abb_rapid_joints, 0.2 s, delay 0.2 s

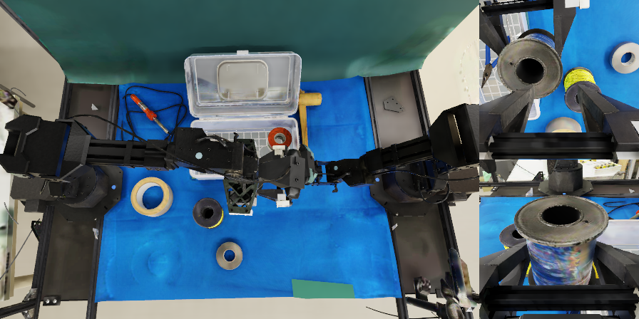R joints 1 8 52 0 -53 1, -8 -13 152, -2 99 -13, 100 2 0, 58. L joints -5 17 -20 -1 86 0, -39 3 233, -2 -11 -99, -100 8 1, 41. Camera -164 13 890, 27 0 -96, -1 -100 -1
T_ROB_R: MoveAbsJ [1.5,8.3,52.4,-0.3,-53.3,0.8], vmax, fine, tool0;
T_ROB_R: g_MoveTo 58.1;
T_ROB_L: MoveAbsJ [-4.8,16.9,-19.5,-0.6,86.5,0.0], vmax, fine, tool0;
T_ROB_L: g_MoveTo 40.5;

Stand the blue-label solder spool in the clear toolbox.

T_ROB_R: g_MoveTo 16.6;
T_ROB_L: MoveAbsJ [-3.9,18.4,-18.5,-0.6,84.1,0.0], vmax, fine, tool0;
T_ROB_L: g_MoveTo 41.9;
